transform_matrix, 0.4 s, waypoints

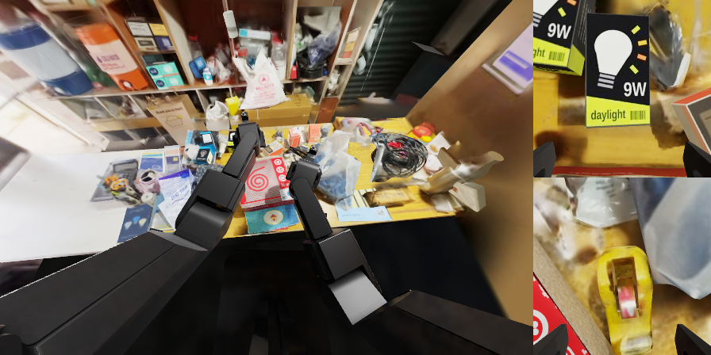R 519 -112 105, 40 -17 -90, -41 -91 0, 67. L 679 107 116, 47 9 -88, 21 -98 1, 80. Base. Camera 220 27 617, 50 0 -86, 0 -100 0
right matrix: 0.823 -0.407 0.395 0.519 -0.369 -0.913 -0.172 -0.112 0.431 -0.005 -0.902 0.105; gripper: 0.067
left matrix: 0.858 0.211 0.468 0.679 0.189 -0.977 0.095 0.107 0.477 0.007 -0.879 0.116; gripper: 0.080
base: 0.000 0.000 0.000

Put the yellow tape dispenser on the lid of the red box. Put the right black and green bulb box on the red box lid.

right matrix: 0.820 -0.425 0.382 0.525 -0.388 -0.905 -0.174 -0.114 0.420 -0.005 -0.907 0.075; gripper: 0.061
left matrix: 0.858 0.210 0.469 0.696 0.177 -0.978 0.114 0.120 0.482 -0.015 -0.876 0.084
base: 0.000 0.000 -0.001
